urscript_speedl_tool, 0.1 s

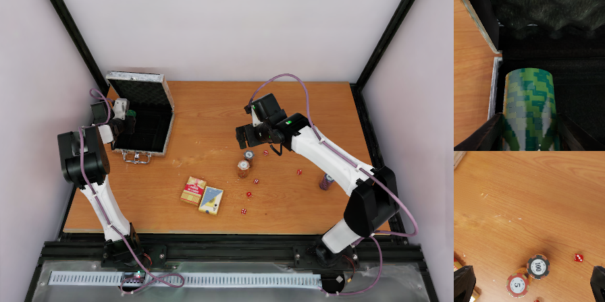R 75 755 525, -31 80 51, 92 11 39, 89. L -406 908 701, 9 65 76, 99 0 -11, 40. Camera 952, -1 85 52, 100 1 0

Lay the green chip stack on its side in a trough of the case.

speedl(in_tool([0.000, 0.000, 0.000, 0.00, 0.00, 0.00]), a=5) # right
rq_move(0) # right
speedl(in_tool([0.000, 0.007, -0.003, 0.00, 0.00, 0.00]), a=5) # left
rq_move(167) # left
